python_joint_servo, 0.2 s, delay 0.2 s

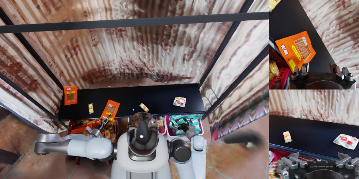R joints -113 75 71 136 20 -32 -39, 298 -311 184, 77 26 -58, 31 -95 -2, 103. L joints -21 -5 122 -114 -142 -32 35, 363 284 103, 84 -38 -38, 17 -48 86, 55. Camera -150 21 1424, 52 2 -86, 0 -100 -2
right.servo_j([-1.970, 1.315, 1.232, 2.378, 0.341, -0.556, -0.677])
right.gripper.move(0.103)
left.servo_j([-0.372, -0.089, 2.125, -1.995, -2.486, -0.550, 0.611])
left.gripper.move(0.055)

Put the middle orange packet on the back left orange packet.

left.servo_j([0.620, -0.303, 1.389, -1.813, -2.911, -0.627, 1.222])
left.gripper.move(0.054)
